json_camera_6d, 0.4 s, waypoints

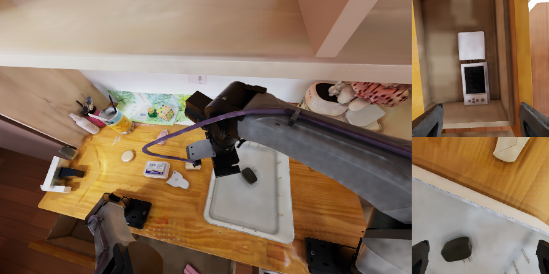R 44 69 438, 0 50 87, -20 -85 49, 89. L 215 456 338, 46 48 75, -24 88 -41, 64. Camera 744, -9 -48 -87
{"right": {"position": [0.044, 0.069, 0.438], "rotation": [-0.980, 0.174, -0.100, -0.200, -0.848, 0.490], "gripper": 0.089}, "left": {"position": [0.215, 0.456, 0.338], "rotation": [0.853, -0.009, -0.521, -0.242, 0.879, -0.411], "gripper": 0.064}}

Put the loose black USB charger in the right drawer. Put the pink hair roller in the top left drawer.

{"right": {"position": [0.131, 0.084, 0.441], "rotation": [-0.785, 0.466, -0.408, -0.610, -0.693, 0.384], "gripper": 0.090}, "left": {"position": [0.082, 0.464, 0.356], "rotation": [0.857, 0.174, -0.486, -0.382, 0.846, -0.371], "gripper": 0.063}}
